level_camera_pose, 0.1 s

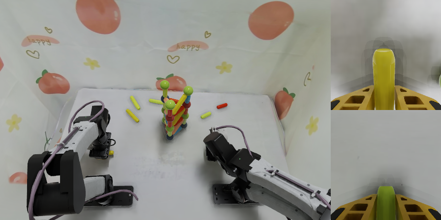R 190 794 308, -4 80 61, 100 1 5, 17. L -269 799 287, -16 99 -2, 1 2 100, 17. Camera 829, -1 85 52, 100 1 0
R547698327496580561600501505017 L433700322484599498501502600017

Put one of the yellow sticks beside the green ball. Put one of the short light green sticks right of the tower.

R550702327501579561600497501012 L432703320484599496499504600012
